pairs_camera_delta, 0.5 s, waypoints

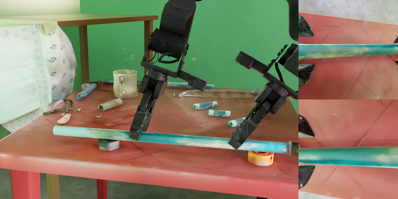R -32 92 929, -32 94 14, -22 7 -97, 50. L 207 105 871, -60 79 14, 21 -1 98, 50. Camera 373, 0 -96 -26

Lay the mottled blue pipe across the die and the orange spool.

R: position x=+1 y=-7 z=-3 rotation rx=-0.4 ry=-0.1 rz=+0.0 grip=+2 | L: position x=+3 y=-5 z=+0 rotation rx=+0.0 ry=+0.4 rz=-0.5 grip=+3
